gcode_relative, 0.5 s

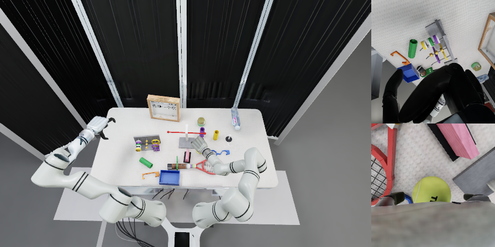R 450 -108 49, 9 -4 -99, 69 72 3, 94, tips -22 72 131, -31 155 135, -29 87 77, -41 86 60, -60 81 54. L 431 417 285, 8 -51 -86, 93 -26 24, 95, tips 24 71 132, 41 154 140, 36 84 80, 49 85 63, 64 81 53. Camera -173 -37 1255, 56 2 -83, 3 -100 -1

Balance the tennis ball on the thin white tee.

T1 G91 G1 X4.1 Y-3.6 Z-6.2 A-0.1 B0.1 C0.5 S49.1
T1 M100 (thumb) 2.1 12.9 -7.8
T1 M100 (index) -1.6 -15.6 1.7
T2 G91 G1 X0.0 Y0.0 Z0.0 A0.0 B0.0 C0.0 S92.4
